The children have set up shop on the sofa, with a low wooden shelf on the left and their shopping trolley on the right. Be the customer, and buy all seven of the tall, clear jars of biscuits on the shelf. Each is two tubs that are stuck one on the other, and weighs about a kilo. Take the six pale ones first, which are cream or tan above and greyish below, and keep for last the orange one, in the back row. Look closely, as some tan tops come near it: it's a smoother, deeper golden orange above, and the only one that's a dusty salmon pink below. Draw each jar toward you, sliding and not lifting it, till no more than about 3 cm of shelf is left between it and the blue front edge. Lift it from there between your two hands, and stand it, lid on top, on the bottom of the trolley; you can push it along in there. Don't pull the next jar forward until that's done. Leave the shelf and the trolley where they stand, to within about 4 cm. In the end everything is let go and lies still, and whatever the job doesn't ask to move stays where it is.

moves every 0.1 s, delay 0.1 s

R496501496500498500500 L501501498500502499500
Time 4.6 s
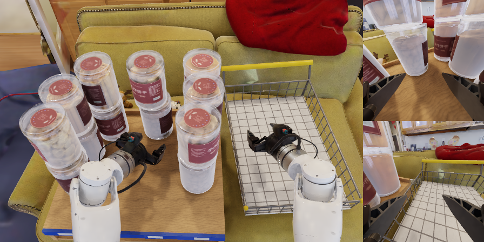C549 R561701408473534590596500529088e560683265 L470700400540546579586510451087e453684264

R492501492500496500500 L502502497501503498500
R483503482500492500491 L502506493502507497492
R475505475500488500491 L505511489502510496492
R466508467500485500479 L506515486501512495482
R462508463500483499483 L512515484501514493486
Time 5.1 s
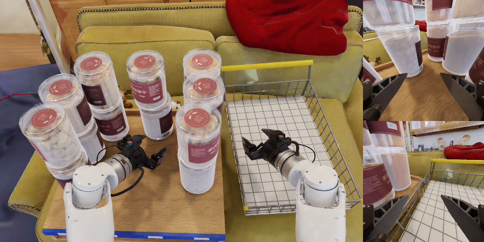C549 R551702399458533584590500544072e562684260 L474701396555540574578506438074e449684264

R459510463499485499468 L517513484500514494468
R459510466500487499476 L522511485500513495475
R460509472500490500465 L526506488500510497460
R466508477499494500476 L527506488499507498473
R475505485500496500470 L522502491500504498469
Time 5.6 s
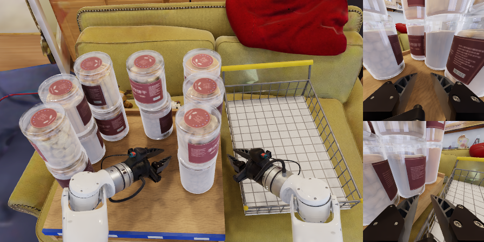C549 R531706384443534574579500561019e563685252 L484706388571535561565501424018e446684264

R484504491500498500481 L515502494500503499482
R493502496500499500495 L506501497500501500494
R496500498 L503500499
hold
hold
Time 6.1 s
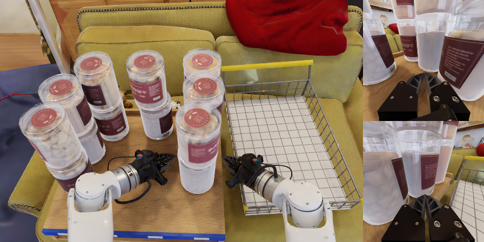C549 R528706382441534573578499563000e561685249 L488706387573534559563500422000e448684263

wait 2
R493500498 L506501497
R487500497 L511501495
R478501494 L521500491
R473501492 L526500488
R474501487 L524500483
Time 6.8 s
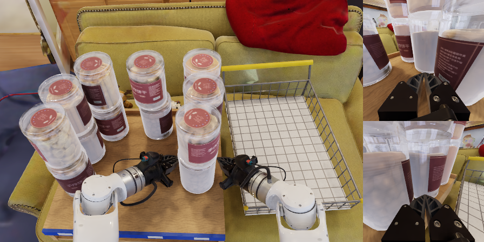C549 R520706381441534573578499563000e559685247 L495706383573534560563500423000e451685259

R480500484499499501500 L517501480
R488501474499497501500 L507501471
R490501465500494500500 L501501463
R491502458500492500500 L499502456
R493501457499492501500 L499502455
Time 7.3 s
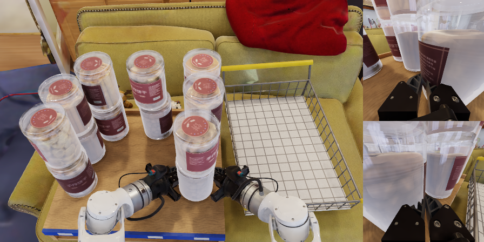C549 R514706368437534570574499567000e558685238 L497706369572534560564501423000e454685246

R495502460499493501500 L499502458
R497502464499494500500 L498502461
R498502469499495500500 L498501467
R498501473500495500500 L498502471
R502499479500496500500 L496499477
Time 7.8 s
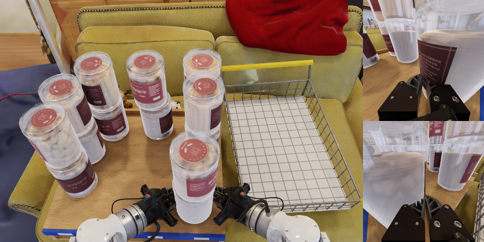C549 R512706352431534563567500574000e561683227 L495706353572534560564501423000e453683230

R505498483500496501500 L493498482500501498500
R515486486502495503514 L484486485502503496514
R524476486503495504505 L476476484503505496505
R526461482505494506536 L475461481506506495537
R523452478506493507533 L478451477507507493533
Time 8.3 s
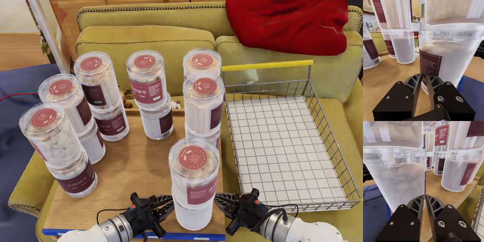C549 R519696343422526557559501580016e566681223 L488696344579526556558499419015e449682225

R512444477507492509540 L489444476507508492540e471495492
R501441478507491510540 L500442477507509491540e469495493
R492442485507491510540 L510444482507510491540
R489442492507492510524e515499512 L513445489506509491524
R490456498505495507509e518498512 L510456498505506493509e481500511
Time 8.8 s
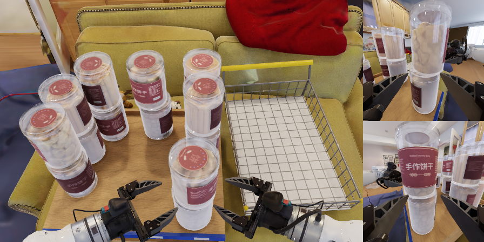C549 R518666334411503546546501589086e570679223 L488667333590505544544498410085e439680224

R492474501502496503500 L507470502504504496500e477498508
R496487501 L504489501
R499495501 L502495500
hold
hold
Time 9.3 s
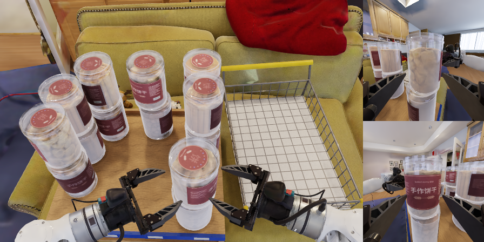C549 R516659334410500543543500590087e574679227 L490659334591500541541500409086e435681228

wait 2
R498500501 L502500502
R495500502 L504500503
R489500505 L509500505
R485500507 L512500507e492499502
R483499505e500501503 L514499505e492498501
R484499503e500500501 L514501502
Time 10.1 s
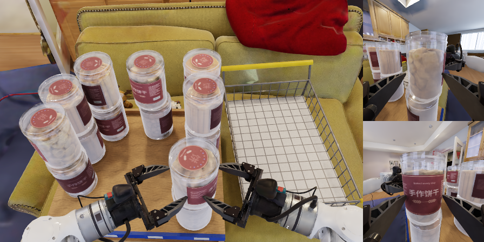C549 R511659336410500543543500590087e574680228 L495659336591500542542500409086e434681229

R487497499 L512498499
R490495497 L510495497
R492485496 L508485496
R493476494 L507476495
R493465494502498502500 L507464494502502499500
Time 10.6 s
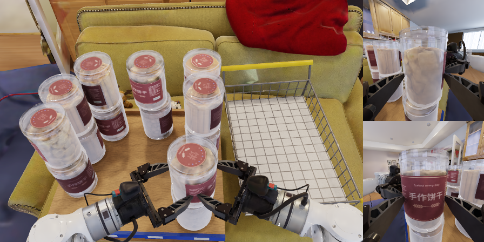C549 R508657337411503545545502589088e574680230 L497657337590502544544498410088e433681230

R493459494503498502500 L507459493503502499500
R493465493503498501500 L507465493503503499500
R494474493503497501500 L507473493503503499500
R494484493502497501500 L507484493502503498500
R493490492502497501500 L507489492502503498500
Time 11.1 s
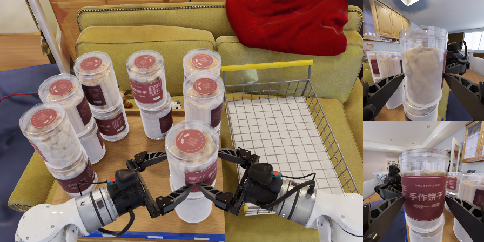C549 R508646338411502546546501589088e575681234 L497646338590502544544499410088e432682234

R493493492501497501500 L507492492502503499500
R494493492501497502500 L507493492502503499500
R494494492501497502500 L507493492502503499500
R494494492501497502500 L507493492501503498500
R493494492501497501500 L507493492501503498500
R493494492501497501500 L507493492501503499500
R493494492501497501500 L507493492502504499500
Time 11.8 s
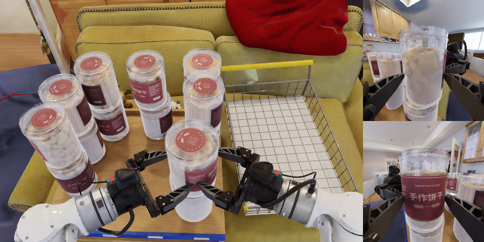C549 R508645337411502546546501589088e575681235 L497645338590502545545499411088e432682235

R493494492502497501500 L507493493502504499500
R494494493502497502500 L507493493502503498500
R494494492501497502500 L507493492501503498500
R493495492500497501500 L507494492501503498500
R493494492501497501500 L507494492501503499500
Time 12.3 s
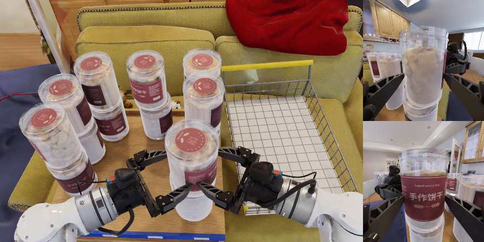C549 R508645337411502546546501589088e575681235 L497645338590502544544499410088e432682235

R493494492501497501500 L507493492502503499500
R493494492501497501500 L507493492502503499500
R498494494501498501500 L512493494502504498500
R503494496 L517493496502504498500
R517494501501500502500 L531493502501506499500
R528494505502501502500 L542493506501507499500
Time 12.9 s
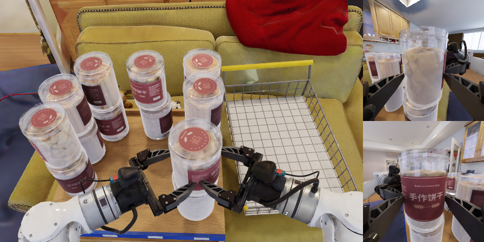C549 R513645339412502547547501588088e577680235 L501645339590502543543499410088e433682239

R539494509502502501500 L553493510502509498500
R545494512501503501500 L559493512501509498500
R548493513502503501500 L562492514501510498500
R549493514502504501500 L563491514502510498500
R549494514501504501500 L564491514502510498500
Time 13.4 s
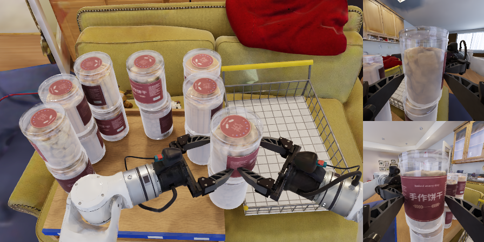C549 R538646347417502556556501583088e583677237 L527646349594502533533499406088e440684257

R549493514502503501500e524487507 L564490514502509498500
R549494515502503501500e527485507 L563490514502509498500
R549495515501504500500 L563492514501509499500
R549498515501504500500 L563494514501509499500
R549499516502504501500 L563495514502509498500
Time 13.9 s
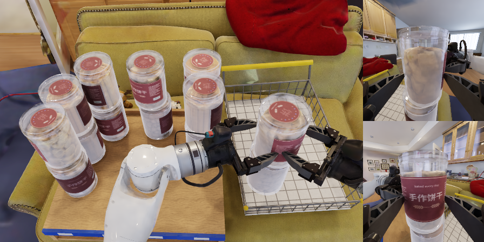C549 R566646356423502564564501577088e594671241 L555646359597502523523499403088e454679276

R548503516501504501500e522483509 L562499514501509498500
R548506516501503501500e523480509 L562502514501509498500
R541513514501503500500 L555508511501508499500
R534518513501502501500 L548512509501507499500
R520525508501501501500 L534519503501506499500
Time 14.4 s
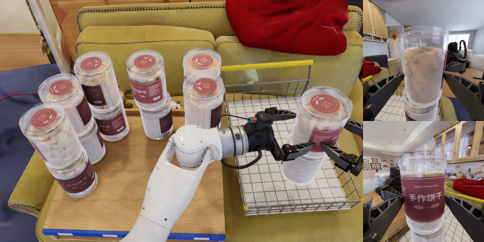C549 R591652364430500571571500570088e602665245 L580654368599501513513499401088e467670289

R510532504e506494501 L523526499501505499500
R500534500e505495497 L514528495500503499500
R496534498 L510527492
R494526498 L507519492
R494520498 L507514492501502498500e498498503
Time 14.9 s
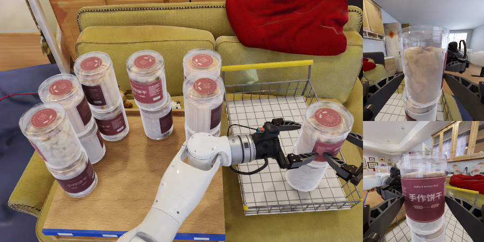C549 R595669365430501572572500570088e603663247 L584670370599502511511499401088e470667293

R497512498e504496500 L505506494501502498500e496497505
R499510498e507493500 L502503496501503499500
R505506494 L496497497501502499500
R511506491499500499500 L488497498
R514508489498505498500 L478499497501499499500
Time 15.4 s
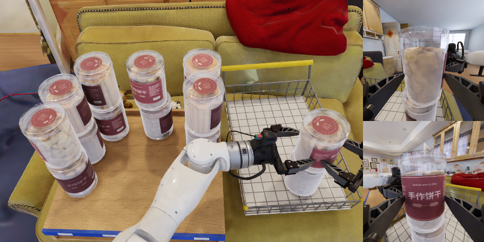C549 R597673363429500571571500571088e604662244 L583672369600500509509500400088e467668292

R513511486497508497500 L471506496500497501500
R506521485494512495500e499496453 L466509493499496502500
R501528486491516494500e492498446 L464510492500494502500
R493534484489517494500 L463512492499493503491
R492534486490519494500 L464513490499493503492
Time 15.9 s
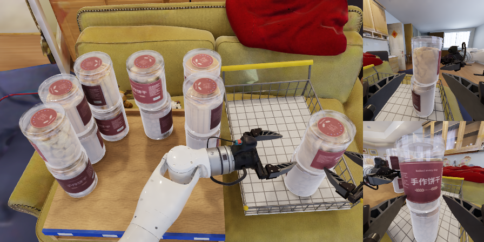C549 R600683359449514585586501551088e600662228 L567675367598504517517500401084e456676283

R489532489490519494500 L463512492499492503486
R487530491489518495500 L463514492499492503490
R485529493489518496500 L463513493499493503485
R484530494489518497500 L463514494499493503490
R483530497489518499500 L462513496499493503485
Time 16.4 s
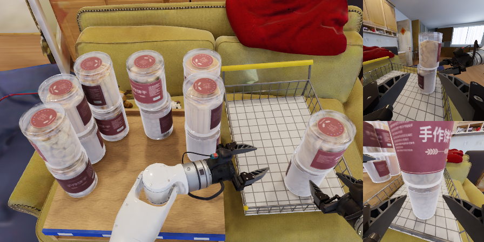C549 R596700355483536592598500518088e587666213 L549680364595509530530500405062e445682270

R483529501489519499500 L462514497498493503490
R484525508491516500500 L462513499498494503486
R484520513493513501500 L462512500499494503490
R492514518496510501494 L461512503499494503486
R494509522498505501494e485517525 L462512505498494502491
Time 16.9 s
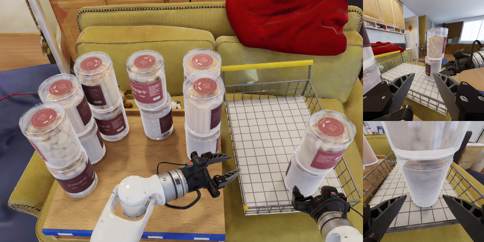C549 R591713359508551586600500491086e576675217 L530686365591514540540500408040e435683261

R501506523499503500495 L462512507498494502487
R501502525 L463512508498494503491
R501501525 L463511510498495503487
R504500525 L463510511499495502491
R506499525 L464511514499495502487e496499498
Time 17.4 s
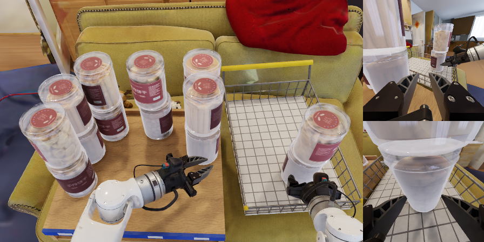C549 R592715370510552585599500488082e574680229 L512691370586519548549500413019e430682257

R507498526 L465513516498495503491e498499501
R507498526 L467511520498494502491
R507497526 L468509522498494502495
R507497525 L471510525498494503492
R507497525 L473510528498494503500
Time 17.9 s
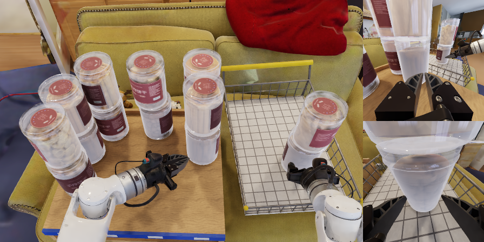C549 R595715382510552585599501488082e577681241 L496697380580524555557499418000e428681260

R507498525 L478510531498494503500
R507498526 L481511534498493503500
R507498526 L489510536499493502500
R507498526 L497510535498494502500
R507497525 L502509534498495502500
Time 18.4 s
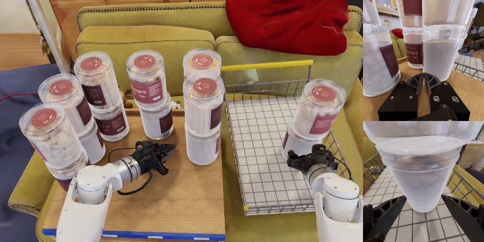C549 R598715394510552585599501488082e579680253 L489703397572530563566500425000e430679270

R507498525 L505508534498495502500
R507497525 L506507529499496501500
R507498525 L507505524499497501500
R507497526 L505504516
R507497526 L505501510499499500500
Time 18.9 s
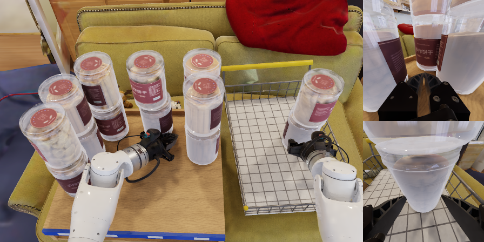C549 R601715406510552585599501488082e580677265 L491706410567534566571500429000e435676280

R507497526 L502501505
R507497525 L502500502
R507496525
R507496526
R507495527
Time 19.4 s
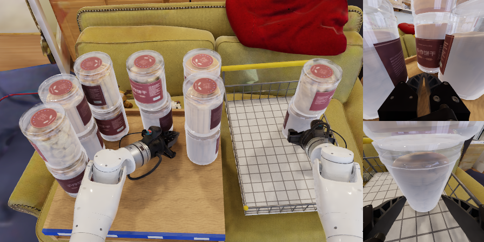C549 R604715418510552585599500488082e580671278 L492706411566534567571499430000e436676282

R507495526
R506495526
R505495526
R504495525
R503496523
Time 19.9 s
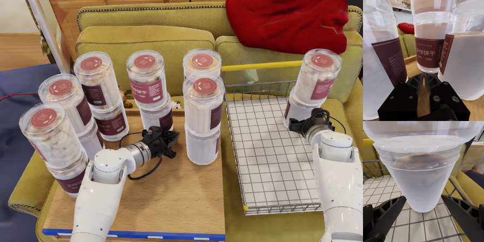C549 R608715430510552585599500488082e580663290 L492706411566534567571499430000e436676282

R501494512
R500492501
R499491489
R499491480
R500495479
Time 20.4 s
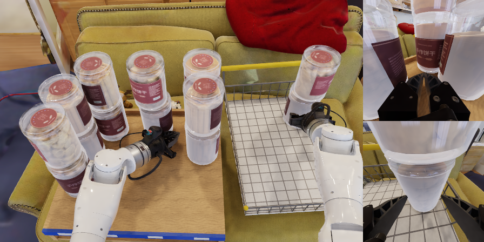C549 R608711429510552585599500488081e580662291 L492706411566534567571499430000e436676282

R500497484
R501498492
R502500497
R502501499
hold
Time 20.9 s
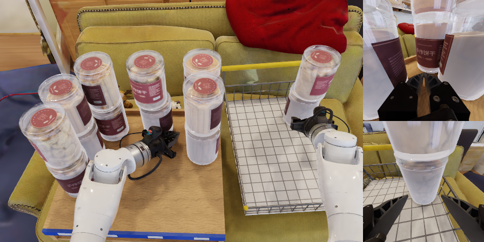C549 R608710425510552585599500488081e581667284 L492706411566534567571499430000e436676282

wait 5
R494499496500497500500
R488498492501495500500
R473497487502490500491
R461497483503486500491
R449496482504481500481
R440497483504478500485
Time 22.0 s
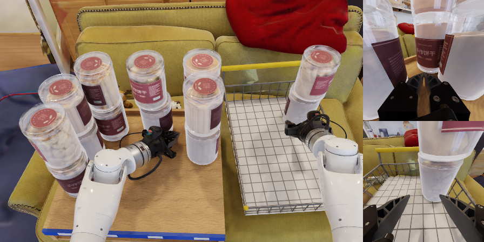C549 R592707419492547588600501509066e583670278 L492706411566534567571499430000e436676282

R436496487504478500474
R434495491504478501481
R434493493504477501473
R435493494504477501482
R438496494504478501477
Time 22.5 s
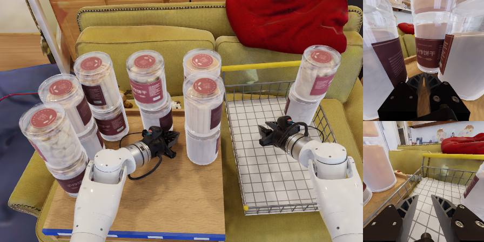C549 R559704415456540581588500547025e585669277 L492706411566534567571499430000e436676282

R439501493503479502485
R447505494502482502489
R455507496502485502500
R470506498501490501494
R480505499500494501500
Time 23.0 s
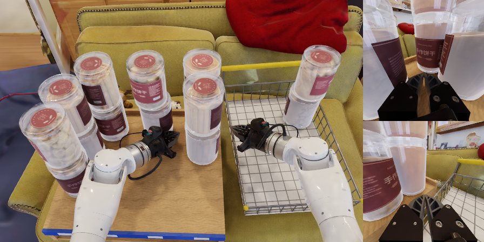C549 R536706413434534566571500571000e581667284 L492706411566534567571499430000e436676282

R490502500500497500500
R494501500
R497500500
R497500499
R497500499
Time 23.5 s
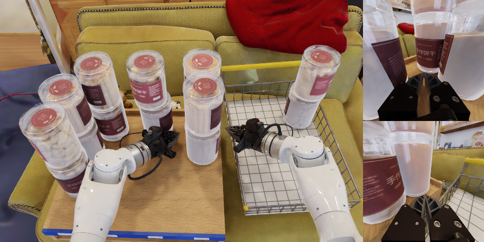C549 R534706413432534565569500572000e580666287 L492706411566534567571499430000e436676282

R497500499
R498501499
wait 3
R494499499 L506500500
R489499498 L512500500500502500500
R480500495 L523500500500504500500
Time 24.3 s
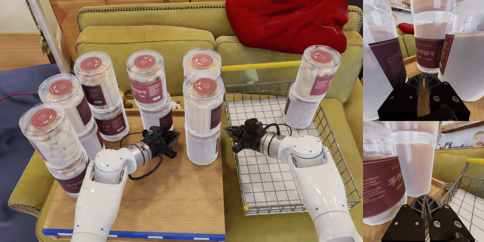C549 R531706413432534565569500572000e579667286 L494707411567534566570499429000e437676282

R475501492 L529500501501505500500
R474501488 L528499496500504500500
R478502486 L522500491500503500500
R486503478 L512499481
R490502471 L506502471
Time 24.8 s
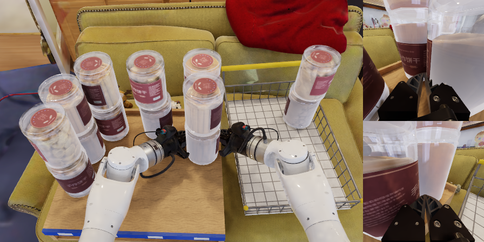C549 R520706407432534565569500572000e578671279 L504705408570533563567501426000e439676280

R494502461500499500500 L500504459
R492502454 L497504453
R492502451500497501500 L496505450498502499500
R493502451499497501500 L495504450
R493502451 L495504450
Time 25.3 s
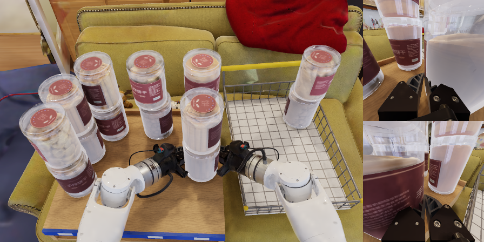C549 R518706387431534564568500573000e583676262 L502705388571533562566500425000e434682263

R493502451 L494504450499502500500
R493502451500498501500 L495504450
R493502452 L495504451e496499454
R494502455499498500500 L495504454e498497456
R494502458 L495503457
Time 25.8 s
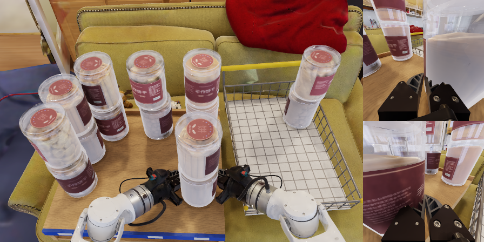C549 R515706366430534563567499574000e587676243 L498706366571534562565500424000e430682243

R495501463e501496469 L497503462499502500500
R495501466e500496471 L497503465
R495501472499498501500 L497502471
R496501475 L498502474
R502497481500498501500 L494498480500502499500
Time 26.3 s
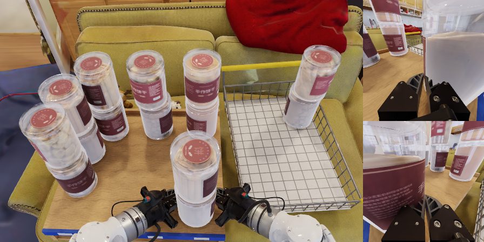C549 R513706352429534562566500575000e589673230 L495706352572534561565500424000e427678229

R507494484501497502500 L490495484501503498500
R517482486503496503514 L481484485502504497514
R525472485504495504506 L474474484503505496506
R524459481505494506540 L475460480505506495540
R520451477505493508539 L481452475506507493538
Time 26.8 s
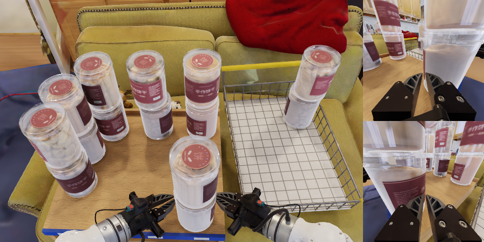C549 R520695343422525557559501581019e593668224 L487694344579525556558499418018e422674223

R508445476506491509540 L494445475507509491540e497493489
R498443478507491510540 L503444477507509491540e501498495
R491443485507492510537e497503500 L510442485507508490537
R488445491506492509521e495508508 L513446491506508491522
R490457499505495507506 L511459498504506493507
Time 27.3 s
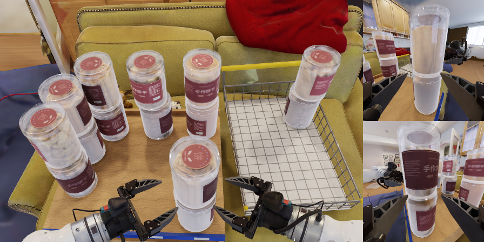C549 R518667333411505545545501589087e595665221 L488666334589504544545499410086e420673221

R493470503504497505500 L508471501503504496500
R497486502 L504487501
R499495500 L502495499
hold
hold
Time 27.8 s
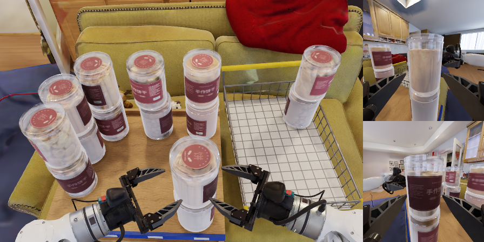C549 R516659334410500543543500590087e595667224 L490659334591499542542500409087e420674225

R498499501 L503500500
R496499503 L506500501
R492499506 L511500505
R489500508 L516499508
R487500507 L518498507
R486499505 L517498504
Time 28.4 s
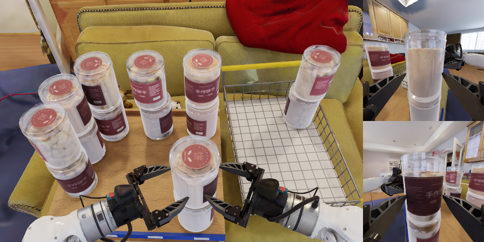C549 R512659336410500543543500590087e594668227 L496659337591500542542500409087e421675227

R488497501 L514497500
R490495498 L511495498
R493486496 L509486495
R493477494 L508476494
R493464493 L508464493502502499500
